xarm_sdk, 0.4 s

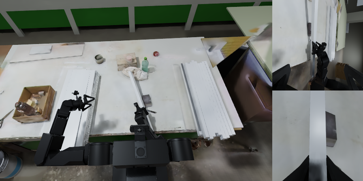R 431 -46 77, 76 -19 -62, 17 -87 47, 24. L 391 331 312, 38 -81 -45, 4 -47 88, 89. Camera -156 16 1273, 55 -1 -84, -4 -100 -2
right.set_servo_cartesian([431.1, -46.4, 76.9, 143.2, -39.0, 36.2])
right.set_gripper_position(203)
left.set_servo_cartesian([390.6, 331.3, 311.7, 116.9, -8.3, 21.3])
left.set_gripper_position(759)

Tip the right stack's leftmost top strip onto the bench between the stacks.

right.set_servo_cartesian([435.5, 2.3, 70.9, 139.4, -35.7, 42.4])
right.set_gripper_position(0)
left.set_servo_cartesian([390.7, 331.4, 311.5, 116.9, -8.3, 21.3])
left.set_gripper_position(764)
